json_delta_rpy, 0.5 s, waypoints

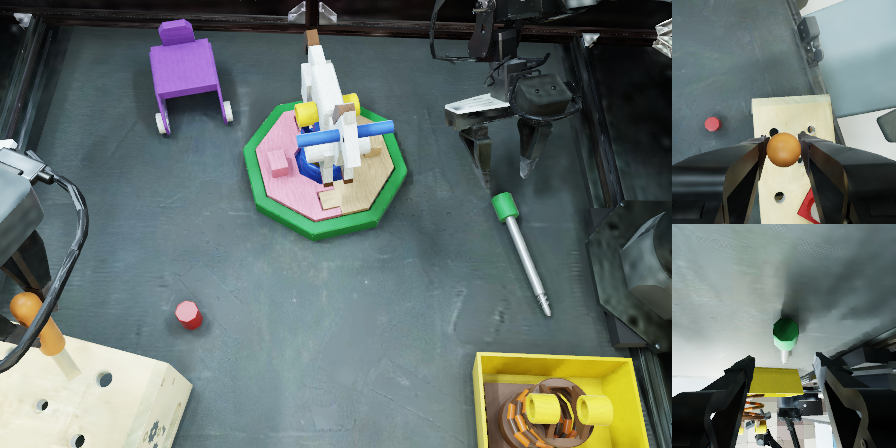R 129 -265 54, -66 -19 -73, 26 -96 1, 50. L -144 193 282, -30 -41 -86, -93 32 17, 19. Camera -261 -11 699, 44 -4 -90, 1 -100 5

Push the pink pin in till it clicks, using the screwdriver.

{"right": {"position": {"x": -0.1, "y": 0.0, "z": 0.0}, "grip": 0.85}, "left": {"position": {"x": -14.8, "y": -2.7, "z": 5.9}, "rotation": {"roll": -5.5, "pitch": -8.0, "yaw": -10.2}, "grip": 0.00}}
